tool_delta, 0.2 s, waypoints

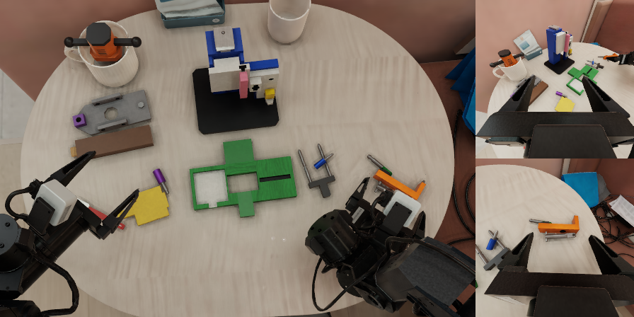R 267 877 159, 48 50 72, 83 -1 -55, 100. L -186 736 170, 61 22 76, 78 0 -63, 87. Camera 910, 0 97 26, 100 0 0

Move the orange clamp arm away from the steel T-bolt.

R499494521501499500501 L500500500500500500501
